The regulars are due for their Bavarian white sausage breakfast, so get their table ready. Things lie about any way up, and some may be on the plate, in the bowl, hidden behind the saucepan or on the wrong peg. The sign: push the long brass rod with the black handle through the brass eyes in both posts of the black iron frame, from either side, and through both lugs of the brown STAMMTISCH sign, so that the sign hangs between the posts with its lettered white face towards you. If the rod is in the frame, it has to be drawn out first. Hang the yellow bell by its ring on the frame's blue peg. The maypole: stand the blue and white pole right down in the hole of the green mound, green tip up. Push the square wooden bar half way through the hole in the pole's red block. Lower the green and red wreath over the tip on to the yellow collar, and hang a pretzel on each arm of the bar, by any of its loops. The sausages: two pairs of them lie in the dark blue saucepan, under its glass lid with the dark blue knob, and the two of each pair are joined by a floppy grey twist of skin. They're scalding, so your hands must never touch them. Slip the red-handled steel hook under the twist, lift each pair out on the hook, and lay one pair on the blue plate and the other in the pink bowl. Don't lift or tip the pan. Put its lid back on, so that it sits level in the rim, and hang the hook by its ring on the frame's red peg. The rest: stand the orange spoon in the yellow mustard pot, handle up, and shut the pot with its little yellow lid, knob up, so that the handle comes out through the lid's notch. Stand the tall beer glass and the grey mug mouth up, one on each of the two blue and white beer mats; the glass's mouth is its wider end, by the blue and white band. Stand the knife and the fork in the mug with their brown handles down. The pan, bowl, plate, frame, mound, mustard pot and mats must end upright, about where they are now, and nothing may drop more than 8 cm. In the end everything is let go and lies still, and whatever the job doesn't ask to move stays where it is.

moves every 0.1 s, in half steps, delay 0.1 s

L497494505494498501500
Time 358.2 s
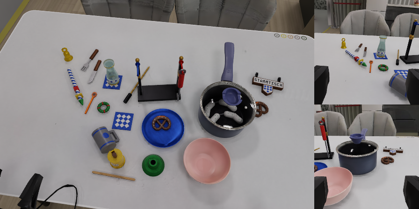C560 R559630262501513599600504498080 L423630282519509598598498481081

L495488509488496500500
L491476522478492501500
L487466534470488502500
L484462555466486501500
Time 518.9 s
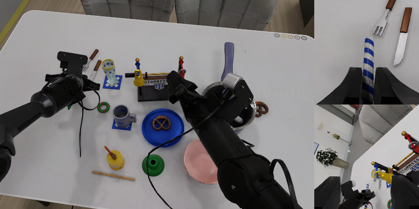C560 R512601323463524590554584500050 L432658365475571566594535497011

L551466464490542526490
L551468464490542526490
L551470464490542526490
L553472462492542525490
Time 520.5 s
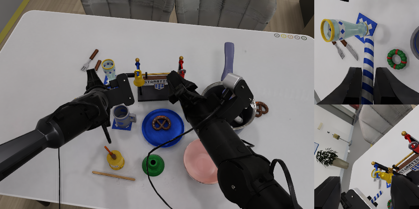C560 R512601323463524590554584500050 L460643342488576564519565427011

L560478467496542525490
L560476467498542525490
L560476465498542525490
L557478463498542525490
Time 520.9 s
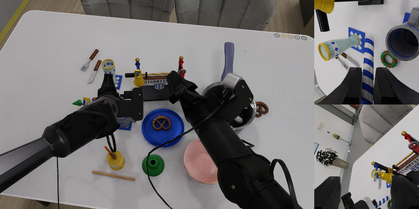C560 R512601323463524590554584500050 L467641336490577563491562422011

L555480464498542525490
L551484462500542524490
L549486460500542526490
L546490459500542526490
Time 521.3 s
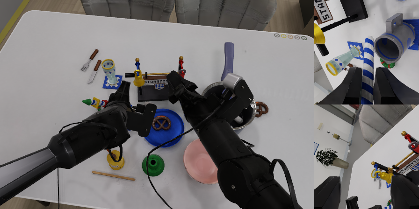C560 R512601323463524590554584500050 L474639330492578563464557426011

L543494459498542529490
L530496473499530518490
L526498474500528516490
L526498474500526516490
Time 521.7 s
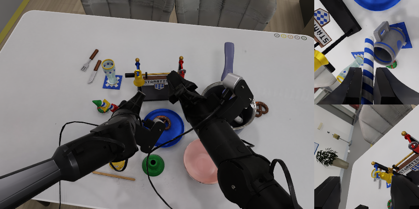C560 R512601323463524590554584500050 L478638324493578563443549434011

L526500472500526516490
L523504474500524516490
L519504479502520512490
L517504481501518510490
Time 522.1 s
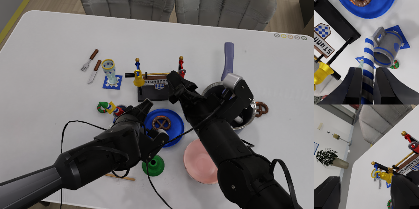C560 R512601323463524590554584500050 L481638321495578562432543441011

L518504483501518510490
L518504483502518512490
L516504486501516510490
L513502490503512508490
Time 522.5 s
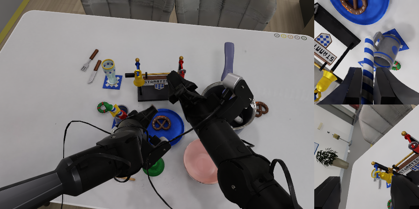C560 R512601323463524590554584500050 L483638318496578562425539446011

L509502495503508504490
L508502497502506502490
L506502499
L506502499
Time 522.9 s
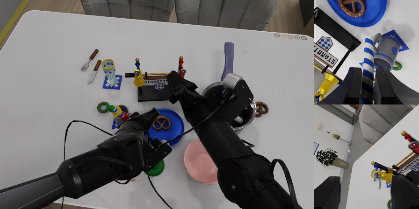C560 R512601323463524590554584500050 L484639317496578562424538448011

L506502499
L506500499
L506500499
L506500501
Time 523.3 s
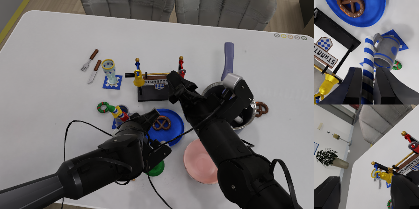C560 R512601323463524590554584500050 L484639317496578563423537449011

L506500501
hold
hold
hold
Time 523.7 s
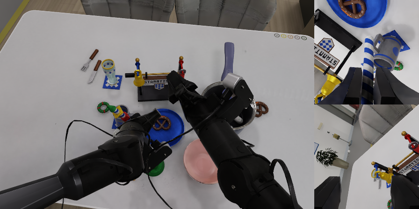C560 R512601323463524590554584500050 L484639317497578563422538450011

L508504487501512510490
L518508473501526520490
L523514462500536528490
L522518458501540532490
L518522457501540532490
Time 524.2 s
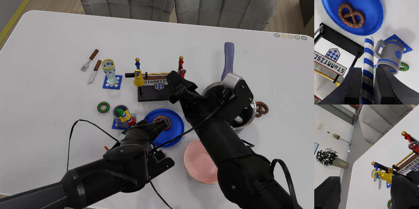C560 R512601323463524590554584500050 L488640313499577564413531462011

L518524457501538532490
L518522459501538532490
L518520459501538532490
L515522463501536532490
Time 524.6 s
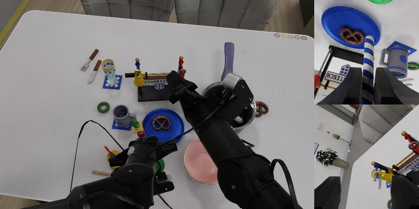C560 R512601323463524590554584500050 L492642306502576564403516484011

L511524466502532530490
L508524473502526526490
L507522479501520522490
L500526488500512516490
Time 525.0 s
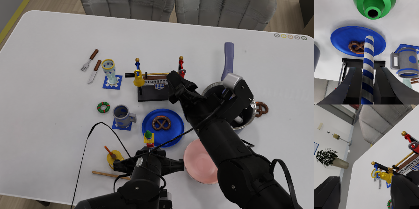C560 R512601323463524590554584500050 L496644300505576565400505502011

L495530495499506510490
L492530499499500508490
L492530501499498506490
L492526501
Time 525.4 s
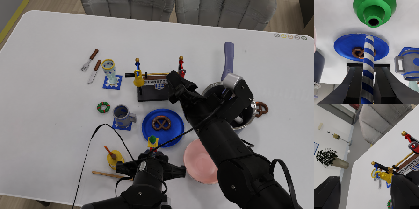C560 R512601323463524590554584500050 L497646299506576565400502507011

L490526499
L490526499
L488522500499496506490
L490518499499496506490
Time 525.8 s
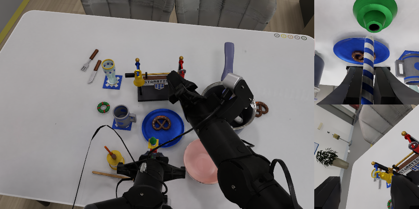C560 R512601323463524590554584500050 L497649299506576564400502507011

L488514500
L488512500
L488512502
L488512502
L490510501
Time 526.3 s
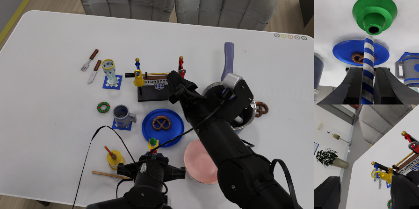C560 R512601323463524590554584500050 L497650299505576564400501507011

L490506501
L492502501
L494500501
L496500501
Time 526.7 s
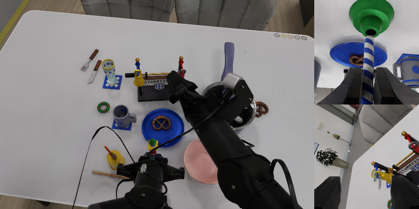C560 R512601323463524590554584500050 L497651299503577564400500506011

hold
hold
hold
L500500500504500499490
L498502500508500499490
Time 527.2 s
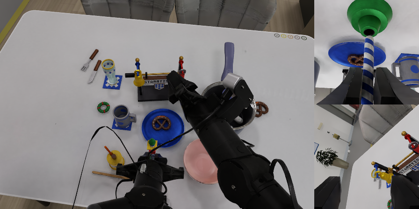C560 R512601323463524590554584500050 L496651299503577564400499505011

L498502500514500500490
L498502500516500500490
L502506500512500498490
L502510500506500499490
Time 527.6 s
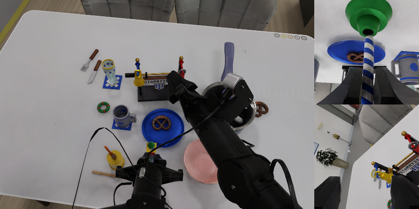C560 R512601323463524590554584500050 L496652299503572569400499505011

L502508500
hold
hold
hold
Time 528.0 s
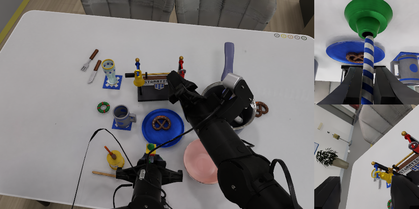C560 R512601323463524590554584500050 L496653299503571570400499504011

hold
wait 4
L500502500
L500506500
L500510500
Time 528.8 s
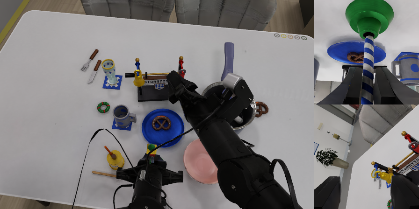C560 R512601323463524590554584500050 L496653299503571570400499505011

L500510500
L500512500
L500512500
L500510500
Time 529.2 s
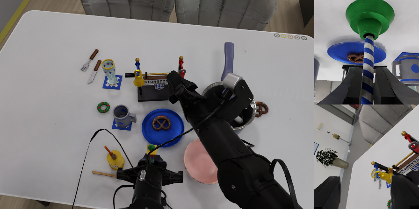C560 R512601323463524590554584500050 L496653299503570571400500505011

L500510500
L500510500
L500512500
L500512500
L500510500
L500510500
L500500500
L500492500
L499494496
L497498494
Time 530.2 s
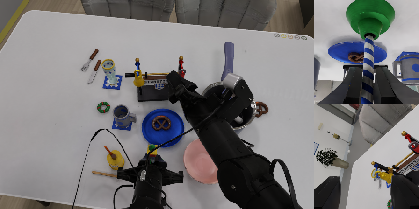C560 R512601323463524590554584500050 L496653299504570571400499506011

L497502494
L497506494
L497508494
L497510494
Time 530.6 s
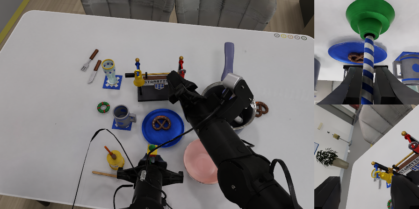C560 R512601323463524590554584500050 L496653299504570571400499506011

L497510494
L497510494
L497510494
L497510494
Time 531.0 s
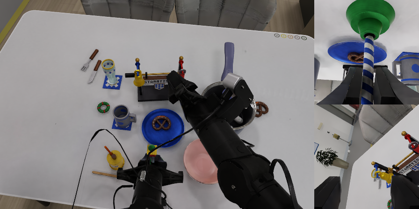C560 R512601323463524590554584500050 L496653299504570571400500505011

L497510494
L497510494
L497510494
L497510494
L499500496
L499492496
L500494500
L499496504
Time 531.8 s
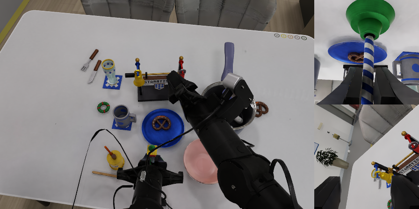C560 R512601323463524590554584500050 L496653299504570571400499506011

L497500505
L498504502
L498506502
L498510502
L498510500
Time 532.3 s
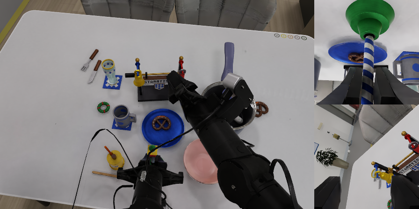C560 R512601323463524590554584500050 L496653299504570571400499506011

L498510500
L498510502
L498508500
L498508500
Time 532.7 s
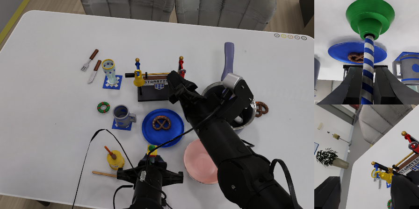C560 R512601323463524590554584500050 L496653299504570571400499506011

L498510502
L498510500
L498508500
L498500500
L498490502
L497494496
L497496492
L495500495
L495506495
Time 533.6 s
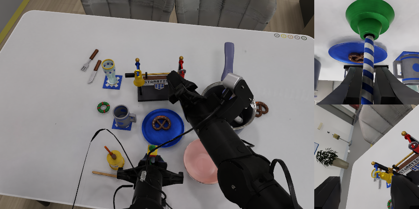C560 R512601323463524590554584500050 L496653299504570571400499507011

L495508495
L495510495
L495510495
L495510495
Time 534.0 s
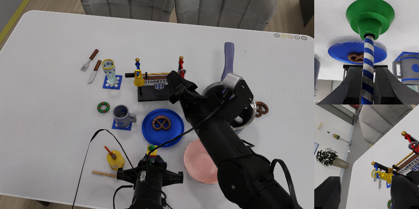C560 R512601323463524590554584500050 L496653299504570571400500506011

L495510495
L495510495
L495510495
L495510495
L495510495
L495510495
L497500494
L497490494
L498494500
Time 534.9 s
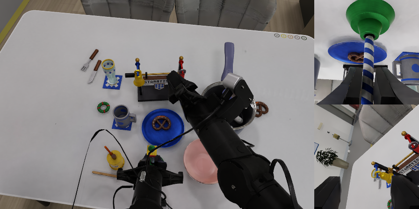C560 R512601323463524590554584500050 L496653299504570572400500506011

L497496505
L497500505
L497504505
L495502507
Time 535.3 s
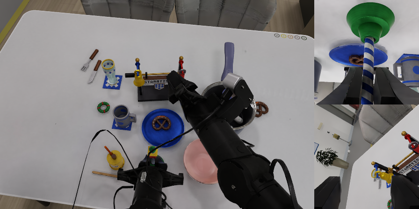C560 R512601323463524590554584500050 L496654298504571570400499507011

L495500507
L495496507
L495494507
L495492507
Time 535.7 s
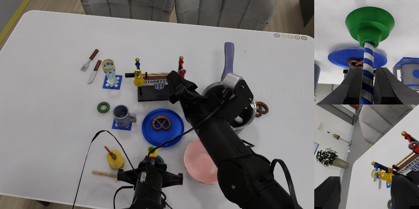C560 R512601323463524590554584500050 L496656298504572570400499506011

L495490507
L495490507
L497490507
L497490507
L497490505
L497492505
L497492505
L497492505
L497492505
L497492505
L498494502
L498494502
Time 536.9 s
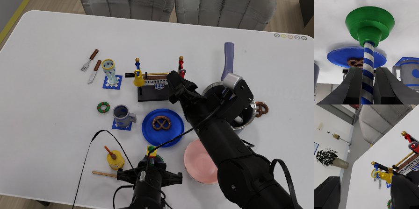C560 R512601323463524590554584500050 L496656298504571570400499506011

hold
hold
hold
hold
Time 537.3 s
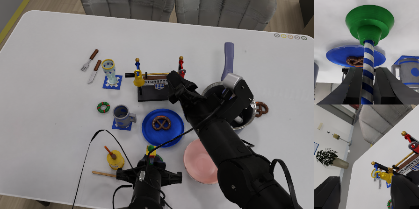C560 R512601323463524590554584500050 L496655299503571570400499506011

hold
L500506502500502500490
L499512504500506500490
L499514504
L498518502
L500524498
L500528498
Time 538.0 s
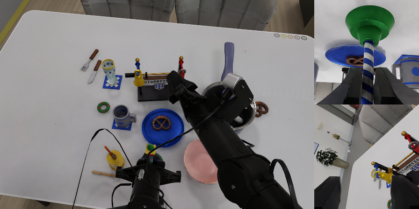C560 R512601323463524590554584500050 L495655300504571571400499507011

L502528498
L501528496
L501526496
L501524496
